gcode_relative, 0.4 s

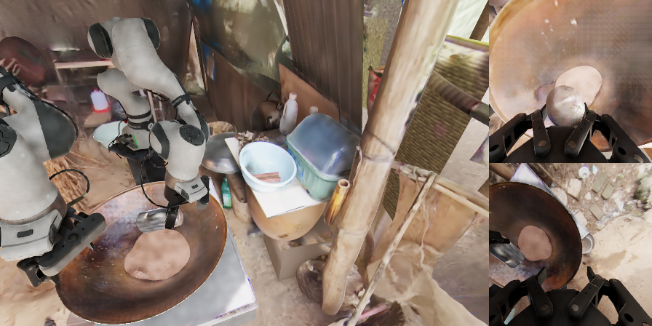R 502 -371 359, -9 0 -100, 6 -100 0, 89. L 503 -88 218, -28 -17 -94, 55 -84 -1, 75. Camera 993 -462 907, -37 68 -63, 88 48 0

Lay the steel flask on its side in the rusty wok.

T2 G91 G1 X-3.4 Y-32.7 Z-43.5 A-3.2 B5.4 C-1.0 S34.7
